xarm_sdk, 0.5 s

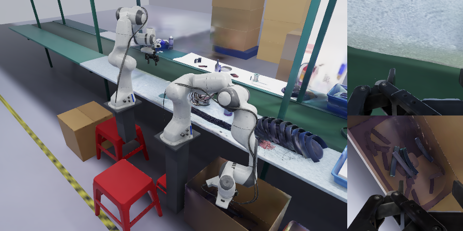R -47 -725 485, 41 15 -90, 81 -52 29, 70. L 493 544 861, 0 0 -100, -21 98 0, 88. Camera -917 -1127 1675, 60 59 -54, 70 -71 0
right.set_servo_cartesian([-47.4, -725.1, 485.3, 162.3, -19.5, 63.4])
right.set_gripper_position(678)
left.set_servo_cartesian([492.8, 544.1, 861.2, -179.9, 0.1, -167.9])
left.set_gripper_position(850)

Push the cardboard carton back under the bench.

right.set_servo_cartesian([-174.4, -719.5, 455.6, 173.3, -26.7, 21.8])
right.set_gripper_position(611)
left.set_servo_cartesian([492.8, 544.1, 861.5, -179.8, 0.0, -168.0])
